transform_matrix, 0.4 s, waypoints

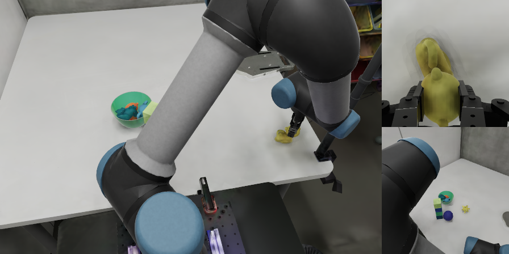R 391 -478 61, 0 0 -100, 80 -60 0, 27. Camera -199 4 864, 63 -12 -76, -19 -98 0
matrix: 0.600 0.800 -0.004 0.391 0.800 -0.600 0.000 -0.478 -0.003 -0.003 -1.000 0.061; gripper: 0.027

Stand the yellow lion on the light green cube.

matrix: 0.803 0.596 -0.004 0.398 0.596 -0.803 0.002 -0.364 -0.002 -0.004 -1.000 0.164; gripper: 0.000
